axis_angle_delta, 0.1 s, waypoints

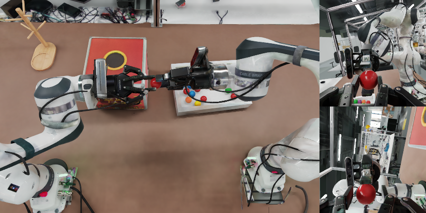R 245 -10 472, -2 100 1, 14 1 -99, 53. L 239 11 473, 2 -100 0, -98 -2 -18, 35. Camera -73 23 1027, 38 -5 -92, -9 -100 2

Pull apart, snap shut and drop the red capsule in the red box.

right position: -0.5 -0.6 0.2; rotation: -0.35 -0.86 -0.38 2.1; gripper: 5.2
left position: -0.1 0.0 0.0; rotation: 0.56 0.41 -0.72 0.4; gripper: 0.0
